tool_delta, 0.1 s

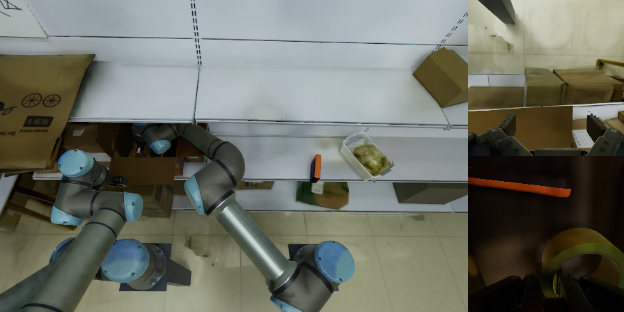R -458 1119 654, -31 95 5, -10 2 -100, 16. L -453 888 361, -15 97 20, -99 -15 -3, 88. Camera 1193, 2 87 48, 100 -2 0

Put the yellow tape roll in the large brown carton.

R505500524498500500484 L500500500500500500500
